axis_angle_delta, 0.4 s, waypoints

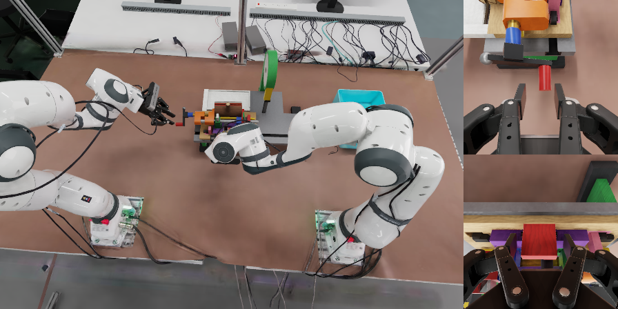R 354 27 170, 62 2 -79, -4 100 0, 64. L 398 287 206, 1 -64 -77, -100 -3 0, 34. Camera -163 -22 1113, 41 2 -91, 7 -100 1

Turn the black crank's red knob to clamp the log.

right position: 0.0 0.0 0.0
left position: -0.2 0.6 0.7; rotation: 0.56 0.70 0.45 0.2; gripper: 3.4
